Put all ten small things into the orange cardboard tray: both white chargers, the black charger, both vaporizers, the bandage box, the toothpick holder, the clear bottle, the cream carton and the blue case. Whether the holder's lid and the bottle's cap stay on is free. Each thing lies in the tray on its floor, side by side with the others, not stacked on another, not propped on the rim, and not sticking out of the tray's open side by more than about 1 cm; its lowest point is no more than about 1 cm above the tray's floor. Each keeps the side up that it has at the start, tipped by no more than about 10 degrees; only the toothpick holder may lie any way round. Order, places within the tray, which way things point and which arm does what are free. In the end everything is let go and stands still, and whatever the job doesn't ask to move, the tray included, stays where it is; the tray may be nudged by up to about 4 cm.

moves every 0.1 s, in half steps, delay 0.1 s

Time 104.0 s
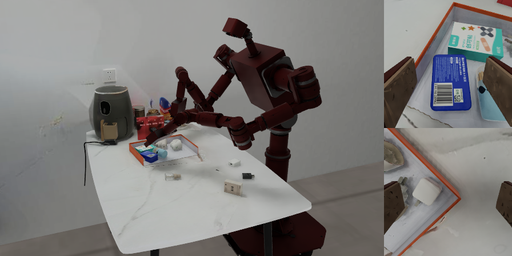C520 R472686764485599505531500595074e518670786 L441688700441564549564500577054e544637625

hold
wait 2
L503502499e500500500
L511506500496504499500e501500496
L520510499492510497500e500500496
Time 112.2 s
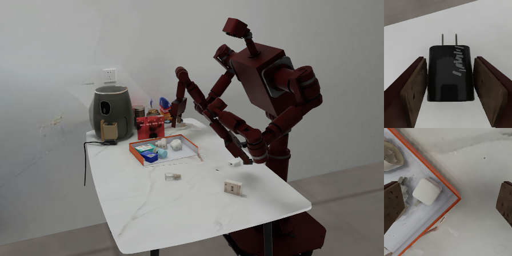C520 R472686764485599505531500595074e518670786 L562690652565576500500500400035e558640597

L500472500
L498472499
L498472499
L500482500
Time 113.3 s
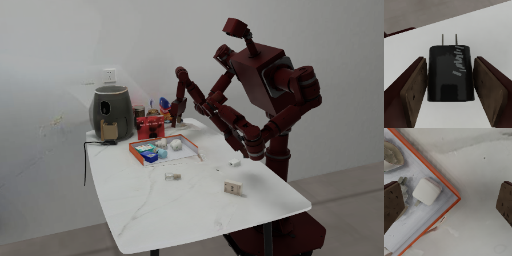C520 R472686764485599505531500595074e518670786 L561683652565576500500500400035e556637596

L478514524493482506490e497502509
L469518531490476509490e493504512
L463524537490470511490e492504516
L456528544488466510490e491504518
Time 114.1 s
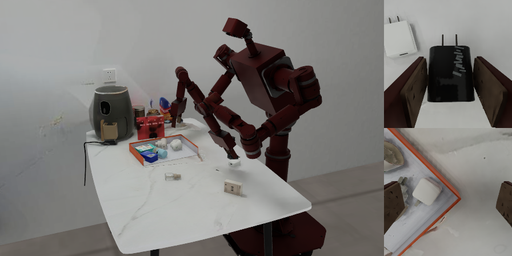C520 R472686764485599505531500595074e518670786 L544692668548586514547487413035e553638603

L423530559489446513490e488506532
L418530560489444513490e487506536
L416528561491444514490e487506536
L412524559494442515490e489504536
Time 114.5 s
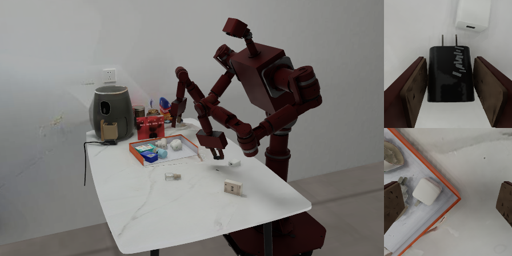C520 R472686764485599505531500595074e518670786 L527698681532592523580487441035e550639610

L408520558496440516490e491506537
L407518557499442515490e490504539
L408512558501444513490e489504541
L410508554503444514490e491504541
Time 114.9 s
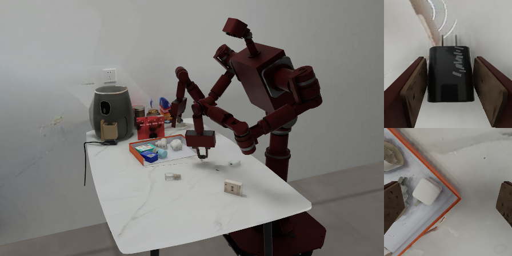C520 R472686764485599505531500595074e518670786 L508703693510595530598495483035e548640618

L412504553506446513490e492504540
L415498552510448512490e493502538
L417492551512450513490e494502538
L421490546513454511490e494502538
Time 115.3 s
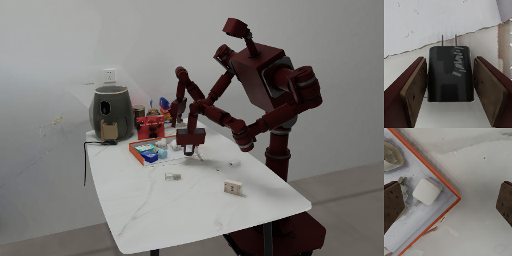C520 R472686764485599505531500595074e518670786 L489703704487593535597504525035e546641626

L430486545515458512490e495500537
L435484544516460510490e498500535
L440482542516466510490e498500535
L448480538516470508490e499500532
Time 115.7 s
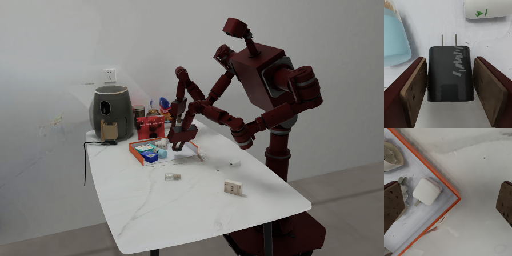C520 R472686764485599505531500595074e518670786 L474700713469587538584507555035e546641634

L455480535516474508490e499500527
L460480532514476507490e499500525
L466482528513480505490e500498523
L474484525511486504490e499498519
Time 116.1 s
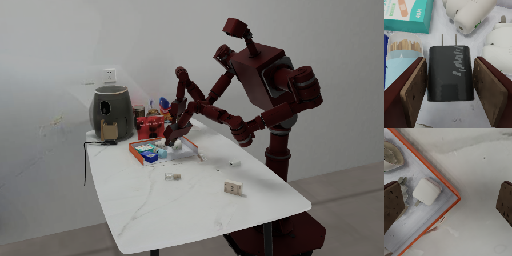C520 R472686764485599505531500595074e518670786 L464696720456581540571503571035e545641639

L480488520509488503490e500500513
L486490514508492503490e501500509
L493494508503496503490e500502504
L497498503e501500503
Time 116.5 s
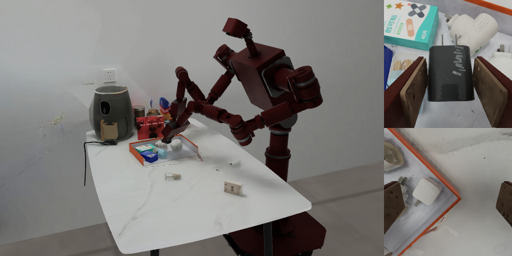C520 R472686764485599505531500595074e518670786 L460693724451577541565500576035e545641642

hold
hold
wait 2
L500512500
L500526500
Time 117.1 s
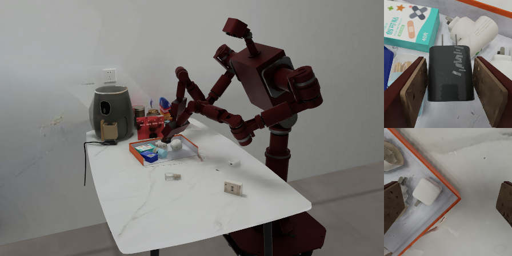C520 R472686764485599505531500595074e518670786 L460693724451577541564500577035e546641642

L502530501
L502528501e498498495
L500520500e495490492
L499520497
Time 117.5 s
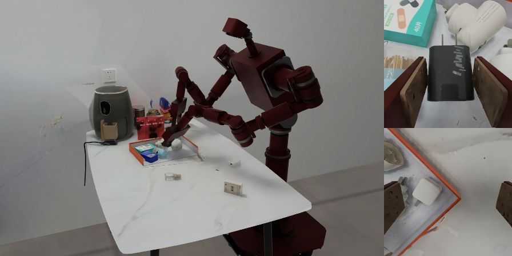C520 R472686764485599505531500595074e518670786 L461699725451577541565501576035e546642643

L500526500
L500530500503500499490
L500528500
L502522501e496494499
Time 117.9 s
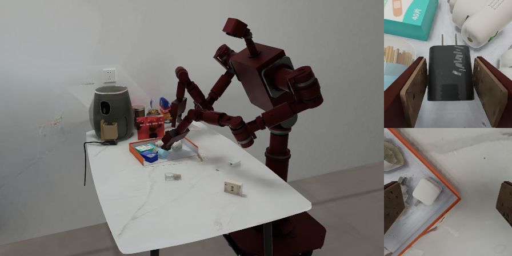C520 R472686764485599505531500595074e518670786 L460704724451577542564500577035e547642643

L502514501e493488495
L499510497
L498508499
L500508500
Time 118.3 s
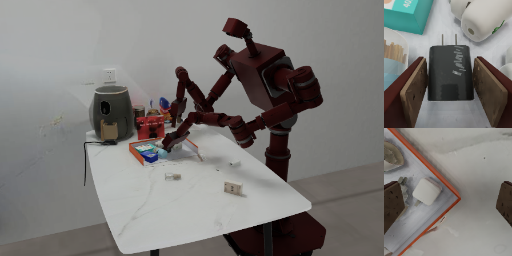C520 R472686764485599505531500595074e518670786 L460707724451576542564499577035e546642643

L502506501500500500514
L502502501500500500510
hold
hold
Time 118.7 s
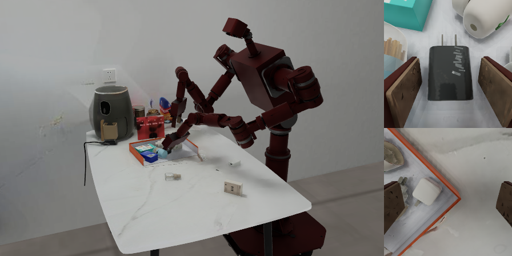C520 R472686764485599505531500595074e518670786 L460708724451577542564499577045e546642643

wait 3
L500488500
L500476500
L498472499e484474486
L498472499e482472485
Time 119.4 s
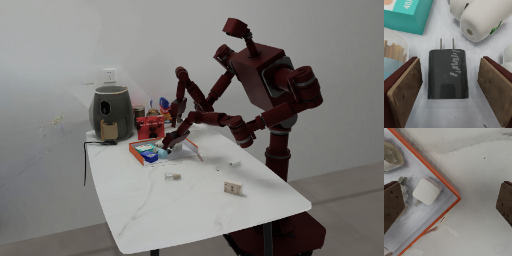C520 R472686764485599505531500595074e518670786 L461705724451577542564499577045e546641642

L499478497
L501478498
L498474499
L498472499
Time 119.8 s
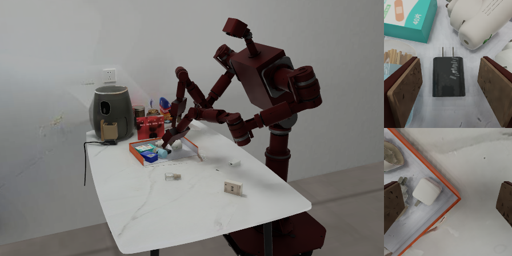C520 R472686764485599505531500595074e518670786 L460701724451577541565500576045e543637640

L500472500
L500480500e488476491
L500478500500500500519e488474491
L499474497500500500519
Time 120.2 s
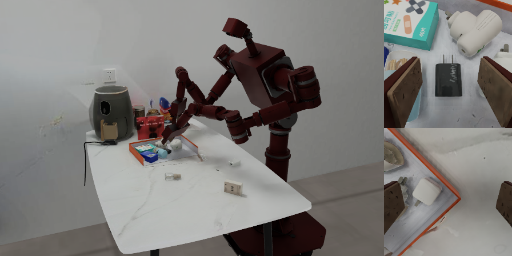C520 R472686764485599505531500595074e518670786 L460695724451577542564500576052e541633639

L498472499500500500505
L498482499
L500494500
hold
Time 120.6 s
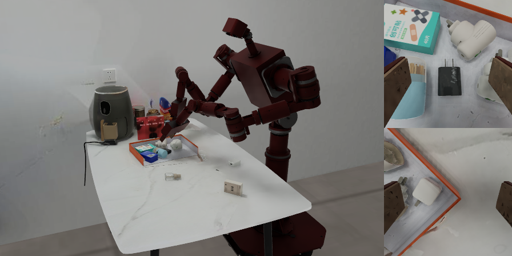C520 R472686764485599505531500595074e518670786 L460691724451577541565500576064e540631637

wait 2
L501506481499494497500e502504490
L500518432497478490500e510518467
L500532368495460483500e521534437
L505538312496444482500e534546414
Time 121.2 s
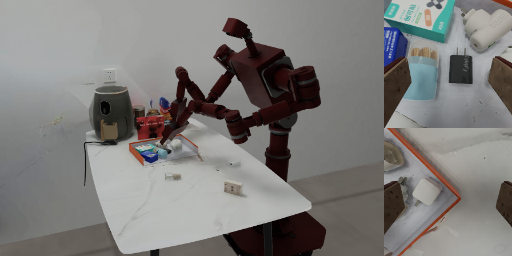C520 R472686764485599505531500595074e518670786 L460694714451580535555498584064e542633632

L514536277494432483500e547552402
L525528264492428486500e554550405
L533516276493430491500e557544414
L535508312493442495500e551532431
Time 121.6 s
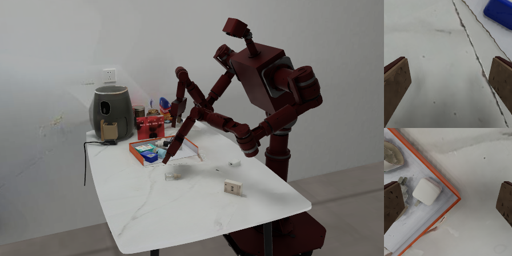C520 R472686764485599505531500595074e518670786 L464699668450586506507498600064e551642615

L526502384494464498500e532518459
L510502455498486499500e514508484
L503500492
hold
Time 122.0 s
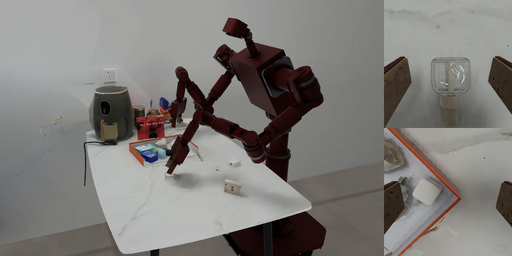C520 R472686764485599505531500595074e518670786 L468700648451587492485501599064e557646606

hold
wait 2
L500512500
L502524501500502500500
L503522503
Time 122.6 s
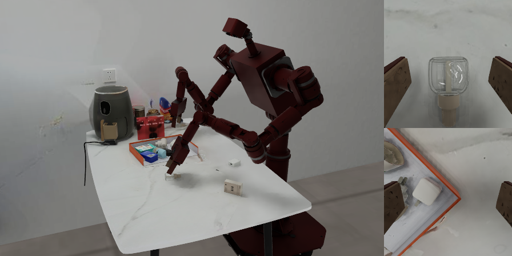C520 R472686764485599505531500595074e518670786 L468702648451587493486500599064e557647606

L502522501
L500524500
L500524500
L500520500
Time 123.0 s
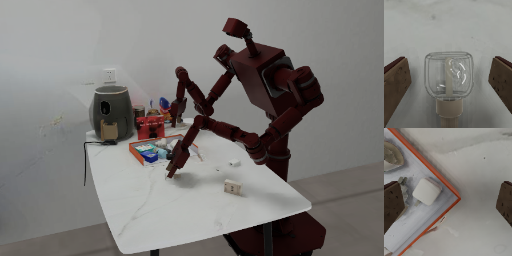C520 R472686764485599505531500595074e518670786 L468706648451587493486500599064e559649607

L502518501
L500516500
L499512502
L499504502500500500472
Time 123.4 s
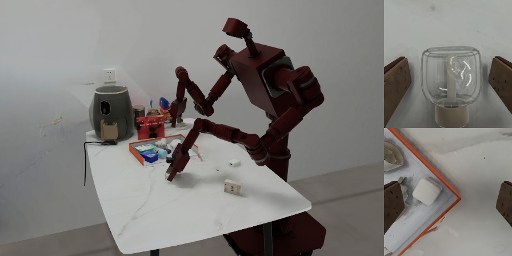C520 R472686764485599505531500595074e518670786 L468709648451587493486500599064e559650607

L500500500500502500472
L500500500500500500490
L501500503500500500491
L502500501500500500491
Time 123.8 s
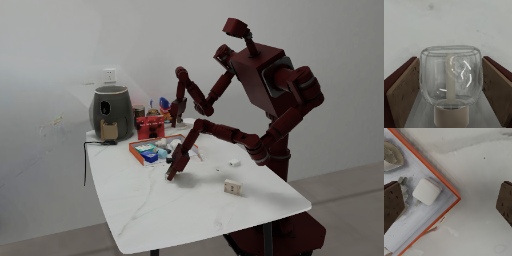C520 R472686764485599505531500595074e518670786 L468710648451587493486500599045e559650607

L500500500500500500491
L500488500
L500476500
L500472500
L500470500
L500472500
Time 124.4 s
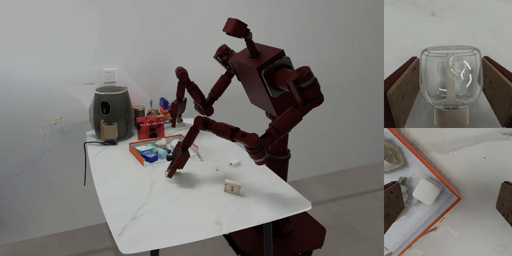C520 R472686764485599505531500595074e518670786 L468706648451587493486500599045e559649607

L498484499
L500496500
hold
hold
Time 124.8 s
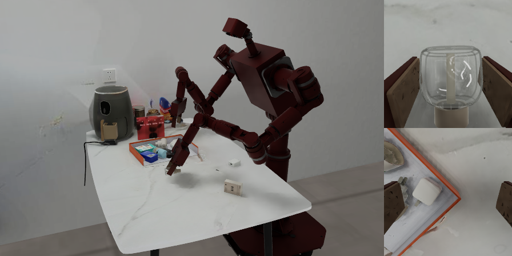C520 R472686764485599505531500595074e518670786 L468703648451587493486500599045e558648607

hold
L500500506500502500490e499500502
L499500525499510497490e494500511
L498500552500522496490e487498523
L497500578500532496490e482498532
L498498597500538494490e479496541
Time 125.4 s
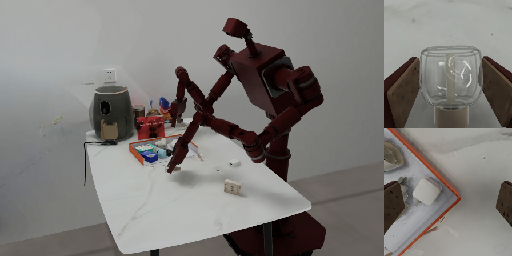C520 R472686764485599505531500595074e518670786 L468703656452588498498501600045e556647610

L503496614500544494490e477494551
L506492628501550496490e477494556
L511488634503554497490e478492560
L517482638503554499490e477488562
